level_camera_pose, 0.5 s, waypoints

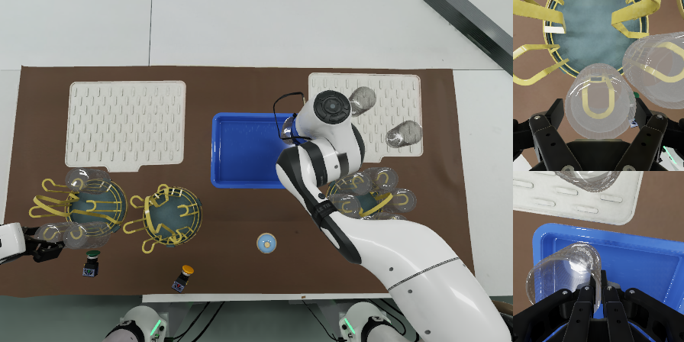R 140 779 191, -1 100 7, 13 7 -99, 8. L -560 710 -105, 1 100 0, 89 -1 -46, 81. Camera 856, 2 99 12, 100 -2 0
R535695298499600507513507401008 L360678224501600500589499454081

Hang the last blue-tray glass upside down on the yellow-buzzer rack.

R520666284459591506509510401000 L363654225506600499589494455080
